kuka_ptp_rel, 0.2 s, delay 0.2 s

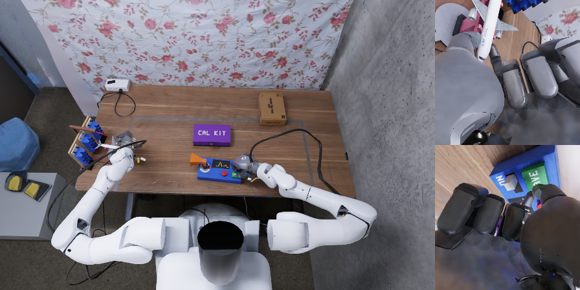R joints -40 -80 -52 -142 -30 -17 21, 382 -106 79, 0 0 -100, -93 -36 0, 1, tips -49 -158 223, -51 -165 224, -21 -142 134, -1 -145 130, 17 -145 120. L joints 74 65 -2 -115 83 -11 -36, 497 493 113, 14 86 -49, 98 -18 -3, 14, tips -72 155 213, -73 180 215, -35 150 115, -16 152 116, 7 158 114. Camera -142 16 1306, 49 -2 -87, 0 -100 2

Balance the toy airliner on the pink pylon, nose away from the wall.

R: GRIP(0.2)
L: PTP_REL {A1 0.27, A2 -0.12, A3 -0.34, A4 0.02, A5 -0.27, A6 0.03, A7 0.13}
L: GRIP(17.7)
L: SET_thumb({thumb_x -1.3, thumb_y -2.0, thumb_z 0.7})
